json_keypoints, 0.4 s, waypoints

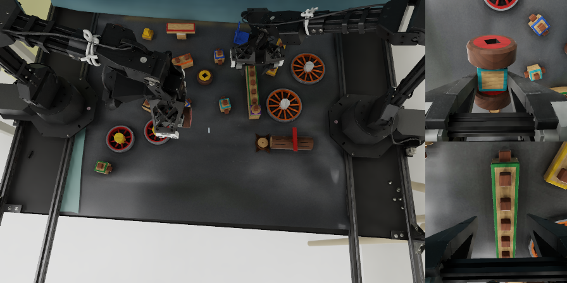R 143 -117 66, 0 2 -100, 11 -99 -2, 55. L -78 84 218, 2 -1 -100, 100 0 2, 31. Camera -307 -14 811, 27 1 -96, 7 -100 1
{"right": {"points": [142.6, -119.5, 185.9, 138.7, -79.5, 66.7, 147.1, -154.2, 65.1]}, "left": {"points": [-80.4, 85.3, 337.6, -53.1, 83.9, 218.1, -103.7, 83.8, 217.2]}}

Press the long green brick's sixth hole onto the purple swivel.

{"right": {"points": [141.4, -123.2, 182.3, 136.7, -85.6, 62.6, 144.7, -159.5, 62.1]}, "left": {"points": [-80.3, 85.3, 337.6, -68.4, 83.9, 217.8, -88.4, 83.9, 217.5]}}
